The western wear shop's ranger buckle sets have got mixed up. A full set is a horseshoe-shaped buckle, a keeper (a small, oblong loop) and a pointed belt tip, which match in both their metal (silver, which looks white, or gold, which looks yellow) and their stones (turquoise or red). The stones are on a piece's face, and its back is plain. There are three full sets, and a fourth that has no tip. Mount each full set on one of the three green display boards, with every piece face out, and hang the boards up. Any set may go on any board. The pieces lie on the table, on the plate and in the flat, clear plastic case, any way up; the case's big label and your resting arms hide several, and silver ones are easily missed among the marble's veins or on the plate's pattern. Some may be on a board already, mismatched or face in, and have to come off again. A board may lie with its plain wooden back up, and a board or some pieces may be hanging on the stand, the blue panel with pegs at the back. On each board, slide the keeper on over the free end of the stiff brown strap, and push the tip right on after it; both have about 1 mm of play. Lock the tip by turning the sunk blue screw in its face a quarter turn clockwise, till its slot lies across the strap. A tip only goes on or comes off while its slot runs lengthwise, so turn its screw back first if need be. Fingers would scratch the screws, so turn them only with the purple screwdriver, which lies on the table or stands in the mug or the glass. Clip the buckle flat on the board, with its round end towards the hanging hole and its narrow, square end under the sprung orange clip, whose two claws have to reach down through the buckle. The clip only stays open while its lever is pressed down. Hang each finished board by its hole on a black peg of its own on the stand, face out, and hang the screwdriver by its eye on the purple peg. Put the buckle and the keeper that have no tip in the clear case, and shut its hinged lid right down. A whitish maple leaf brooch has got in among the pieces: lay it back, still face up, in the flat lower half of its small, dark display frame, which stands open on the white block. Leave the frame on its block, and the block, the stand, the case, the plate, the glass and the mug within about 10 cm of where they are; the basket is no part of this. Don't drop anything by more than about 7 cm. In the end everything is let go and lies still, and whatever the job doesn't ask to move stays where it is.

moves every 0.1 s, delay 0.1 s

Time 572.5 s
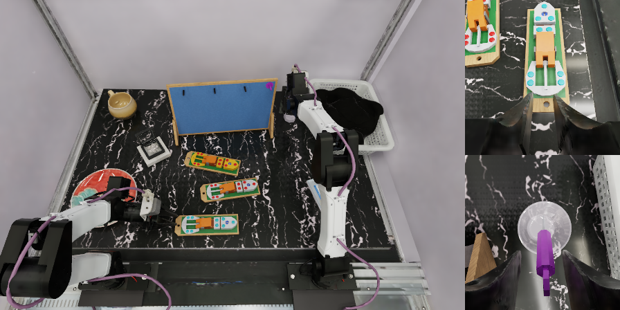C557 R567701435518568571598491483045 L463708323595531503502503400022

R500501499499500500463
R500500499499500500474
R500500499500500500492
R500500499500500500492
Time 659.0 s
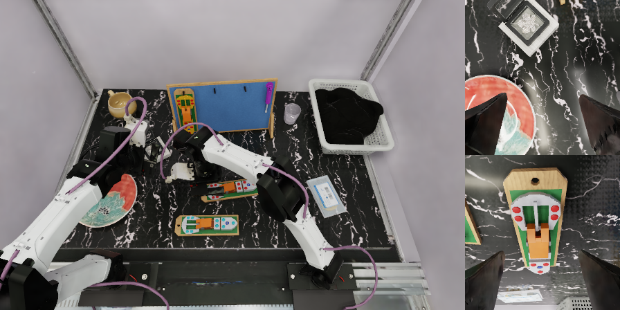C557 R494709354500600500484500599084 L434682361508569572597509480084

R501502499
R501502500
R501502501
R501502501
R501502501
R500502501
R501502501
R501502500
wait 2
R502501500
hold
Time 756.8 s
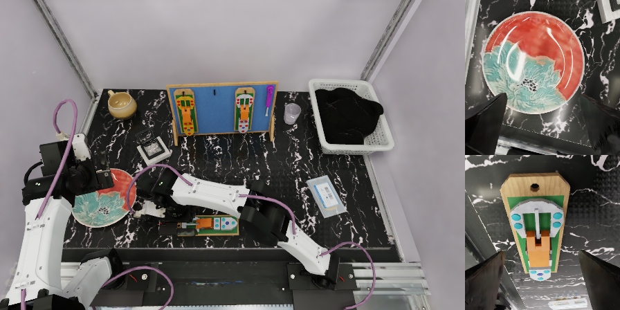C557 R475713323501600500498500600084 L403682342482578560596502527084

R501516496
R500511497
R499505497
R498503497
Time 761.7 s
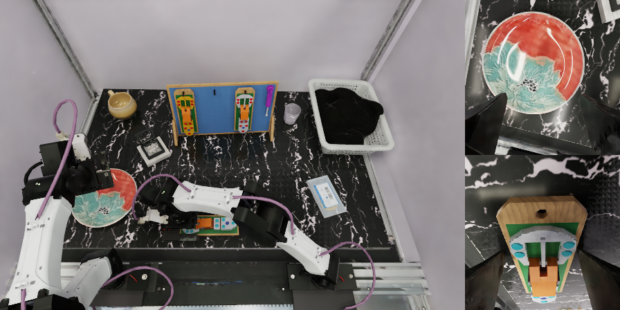C557 R476723322501600500498500600084 L403682342482578560596502527084

hold
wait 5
R500499500500499499473
R500498500500499499473
R500498500500500500480
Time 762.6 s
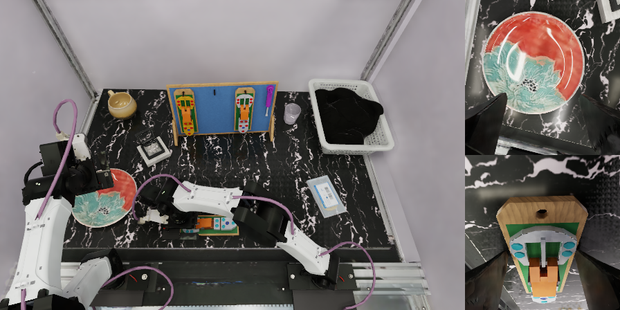C557 R476723322501600500498500600072 L403682342482578560596502527084

R500499501500500500489
R499499501500500500489
R500499500500500500489
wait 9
R503492499499500498490
R507486498499500496490
R506471498499500497490
R508461498500500496490
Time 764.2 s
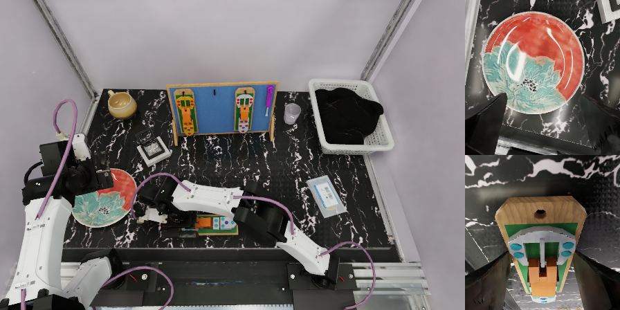C557 R475721322501600500498500600068 L403682342482578560596502527084

R500456510504502501490
R492454522509505506490
R483457546518511514490
R477457565524518520490
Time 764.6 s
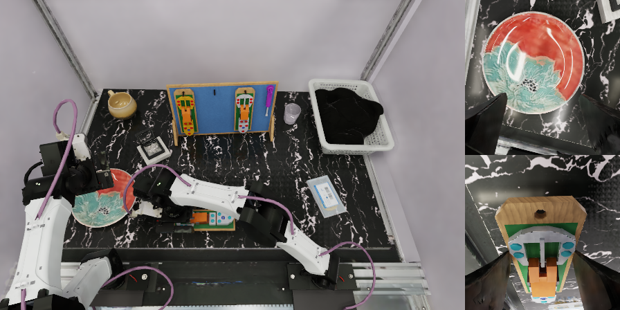C557 R471711324497600502499498600068 L403682342482578560596502527084

R478457586530526526490
R473450599535530533490
R476443602537533537490
R482440601538535538490
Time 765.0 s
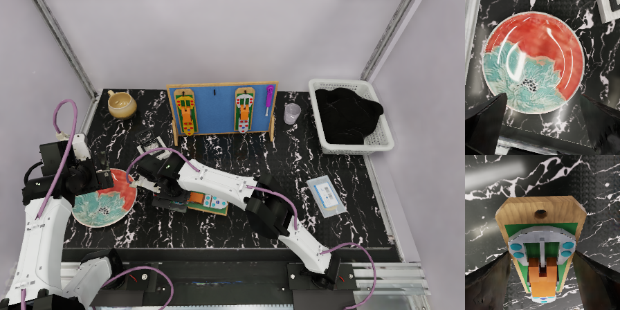C557 R467706345483595525521479596068 L403682342482578560596502527084

R491437598537536538490
R498435598537538539490
R509428596538539541490
R517419594539540544490
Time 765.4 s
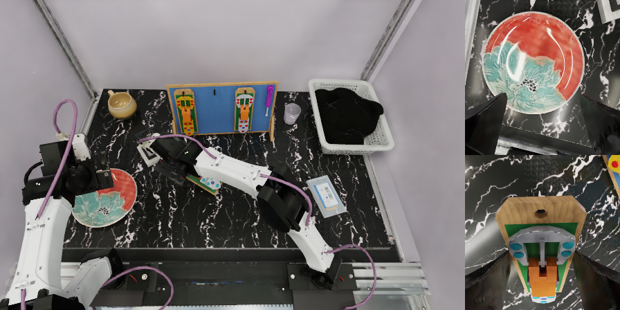C557 R466698371472578556555465576068 L403682342482578560596502527084

R527413588540540546490
R534407584541540548490
R542416572540538547490
R548425561538536546490
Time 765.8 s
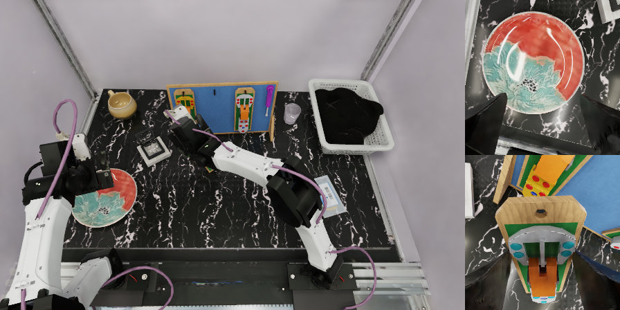C557 R476688394477551583585470543068 L403682342482578560596502527084

R545443543530529537490
R539456529523523529490
R524455517519515522490
R513452510516510518490
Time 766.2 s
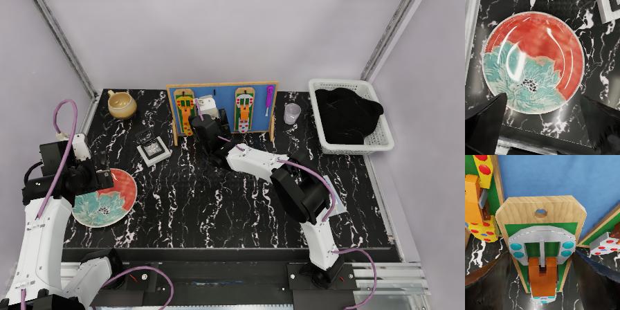C557 R488687405490532594598485516068 L403682342482578560596502527084

R507452507514508515490
R506453507513507513490
R507454506513506512490
R506454506513506512490
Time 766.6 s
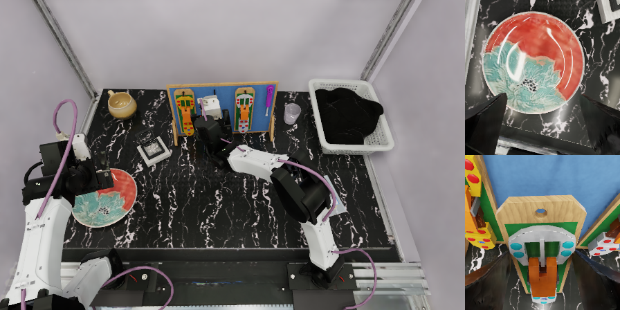C557 R490686406492529595599488512068 L403682342482578560596502527084

R505457505512505511490
R503466505509504509490
R502481504506502506490
R500497503502500502490
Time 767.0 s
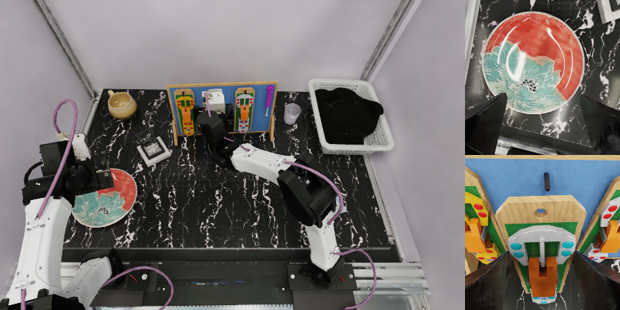C557 R491674407494519598600496507068 L403682342482578560596502527084

R499505502
R499508501
R498508500
R498508500
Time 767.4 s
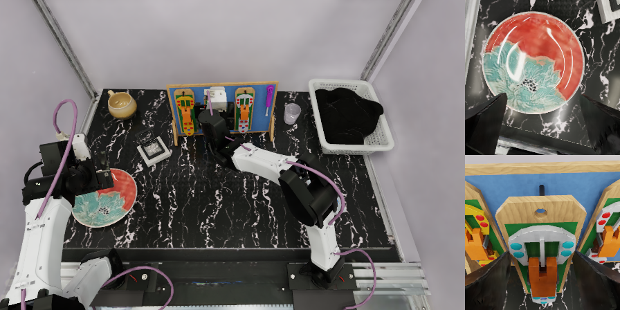C557 R491672407494517598600498506068 L403682342482578560596502527084

R498508500
R498508500
R498508500
R498507500
R499507500
R499507500
R500506500
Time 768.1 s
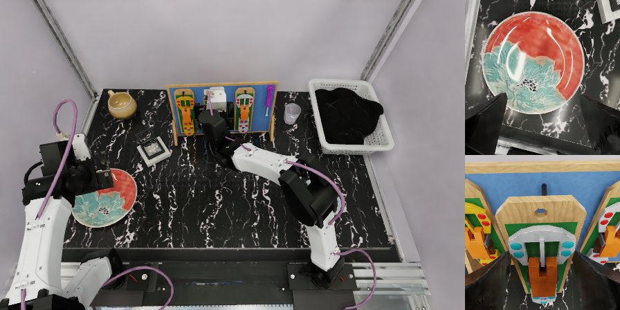C557 R491673407493517598600499507068 L403682342482578560596502527084

R500506500
R500505500
R500504500
R500502500
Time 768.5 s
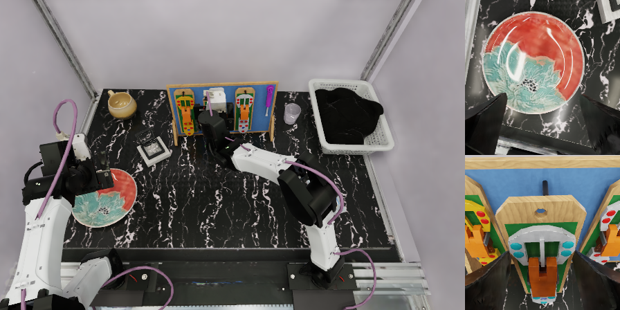C557 R491674408493518598600498507068 L403682342482578560596502527084

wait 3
R501502503
R501504507500499500490
R502506511
R502505513
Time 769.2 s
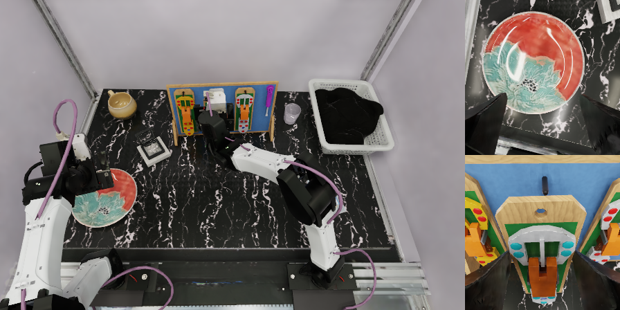C557 R491676408493519598600497507068 L403682342482578560596502527084

R501500513
R498493512503500502490
R495487509504500503490
R493482508505500504490
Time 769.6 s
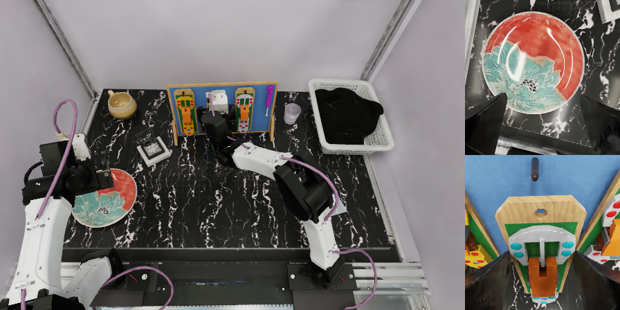C557 R493682411494522597600495507068 L403682342482578560596502527084

R494480506505500504490
R494479506505500504490
R494480505505500504490
R494480505505500504490
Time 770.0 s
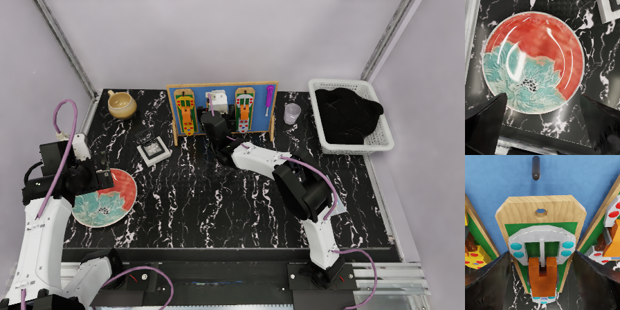C557 R493682411494522597600495507068 L403682342482578560596502527084

R495482505504500503490
R497487503503500502490
R498493501
hold
